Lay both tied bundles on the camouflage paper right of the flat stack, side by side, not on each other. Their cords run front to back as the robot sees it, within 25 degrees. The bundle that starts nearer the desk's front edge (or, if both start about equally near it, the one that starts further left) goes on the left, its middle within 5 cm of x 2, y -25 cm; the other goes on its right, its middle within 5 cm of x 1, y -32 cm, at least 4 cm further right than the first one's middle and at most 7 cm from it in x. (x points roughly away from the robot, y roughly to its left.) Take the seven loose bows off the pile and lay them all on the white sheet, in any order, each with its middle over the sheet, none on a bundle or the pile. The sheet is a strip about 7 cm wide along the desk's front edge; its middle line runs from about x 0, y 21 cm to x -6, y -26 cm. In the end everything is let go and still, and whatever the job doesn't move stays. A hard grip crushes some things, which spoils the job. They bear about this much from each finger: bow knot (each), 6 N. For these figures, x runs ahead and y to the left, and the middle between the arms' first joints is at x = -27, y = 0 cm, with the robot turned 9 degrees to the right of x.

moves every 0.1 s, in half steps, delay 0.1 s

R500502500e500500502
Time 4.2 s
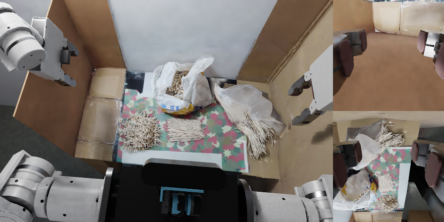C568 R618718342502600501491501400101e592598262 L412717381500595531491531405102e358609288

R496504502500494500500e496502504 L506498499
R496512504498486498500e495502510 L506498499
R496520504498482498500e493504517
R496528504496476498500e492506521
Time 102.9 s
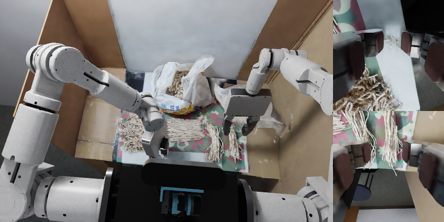C568 R581785340503597476600495493069e589620308 L498813317516596476463483409046e437639337

L500500500500500500507
hold
L500500500500500500505
hold
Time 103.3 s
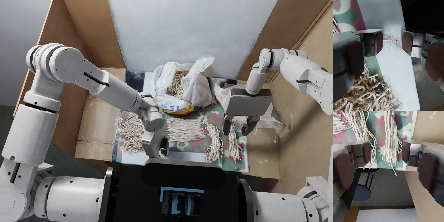C568 R581785340503597476600495493070e589620308 L498813317516596476463483409044e437639337

hold
L500500500500500500507
hold
hold
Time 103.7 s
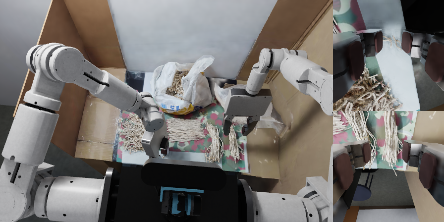C568 R581785340503597476600495493069e589620308 L498813317516596476463483409044e437639337

L500500500500500500510
hold
hold
L500500500500500500508
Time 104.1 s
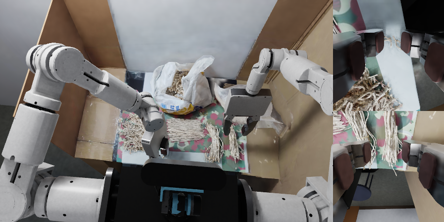C568 R581785340503597476600495493070e589620308 L498813317516596476463483409050e437639337

hold
hold
L500500500500500500507
hold
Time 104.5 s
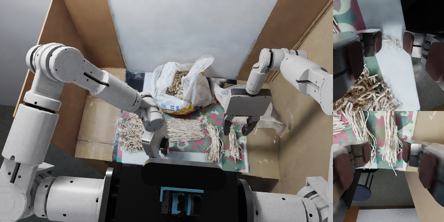C568 R581785340503597476600496493069e589620308 L498813317516596476463483409044e437639337

hold
hold
hold
L500500500500500500508
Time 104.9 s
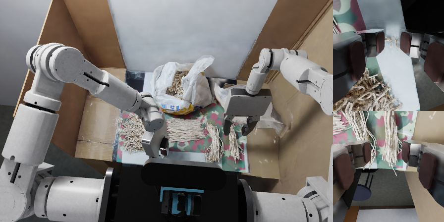C568 R581785340503597476600496493070e589620308 L498813317516596476463483409050e437639337

hold
hold
L500500500500500500509
hold
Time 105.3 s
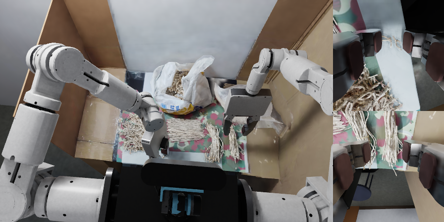C568 R581785340503597476600496493069e589620308 L498813317516596476463483409045e437639337

hold
L500500500500500500508
hold
hold
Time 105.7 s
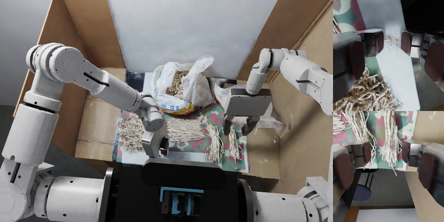C568 R581785340503597476600496493070e589620308 L498813317516596476463483409047e437639337

L500500500500500500506
hold
L500500500500500500506
hold
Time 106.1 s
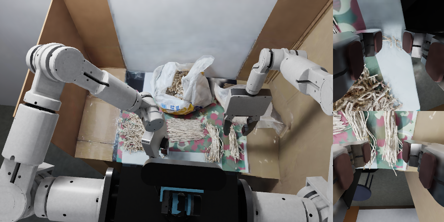C568 R581785340503597476600496493069e589620308 L498813317516596476463483409048e437639337

hold
L500500500500500500508
hold
hold
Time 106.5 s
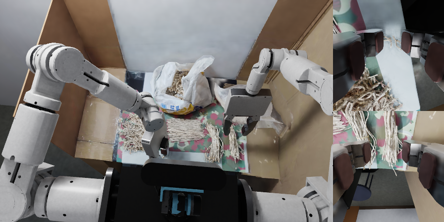C568 R581785340503597476600496493070e589620308 L498813317516596476463483409045e437639337

L500500500500500500508
hold
hold
hold
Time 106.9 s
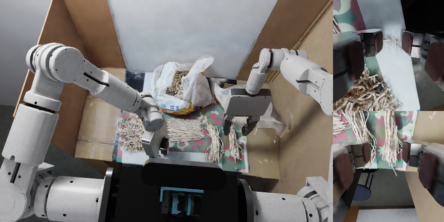C568 R581785340503597476600496493070e589620308 L498813317516596476463483409044e437639337

hold
L500500500500500500508
hold
hold
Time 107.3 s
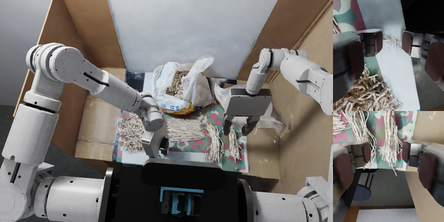C568 R581785340503597476600496493070e589620308 L498813317516596476463483409045e437639337

L500500500500500500508
hold
hold
L500500500500500500506
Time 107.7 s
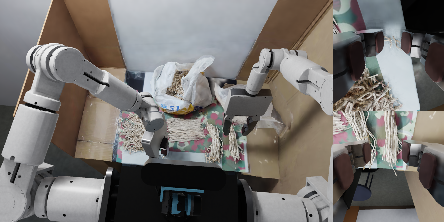C568 R581785340503597476600496493070e589620308 L498813317516596476463483409044e437639337

hold
L500500500500500500507
hold
hold
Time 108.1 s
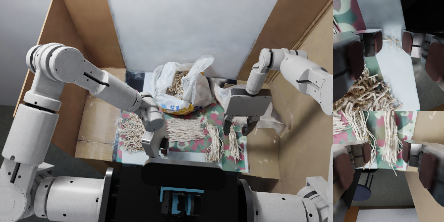C568 R581785340503597476600496493069e589620308 L498813317516596476463483409044e437639337

L500500500500500500509
hold
hold
L500500500500500500508
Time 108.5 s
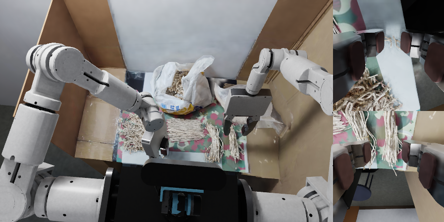C568 R581785340503597476600496493070e589620308 L498813317516596476463483409050e437639337

hold
hold
hold
hold
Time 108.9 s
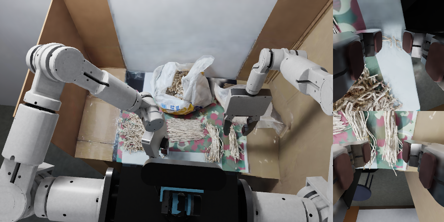C568 R581785340503597476600496493069e589620308 L498813317516596476463483409039e437639337

L500500500500500500507
hold
hold
L500500500500500500509
